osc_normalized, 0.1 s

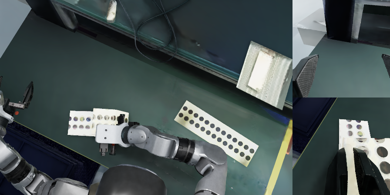R 166 149 82, -5 79 -61, 98 17 13, 9. L 238 392 182, 96 5 -26, 6 -100 1, 82. Camera 101 -6 959, 22 5 -97, 24 -97 0

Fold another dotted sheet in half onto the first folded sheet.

[-0.006, 0.037, -0.008, 0.000, 0.000, 0.000, 1.00, 0.000, 0.000, 0.000, 0.000, 0.000, 0.000, -1.00]
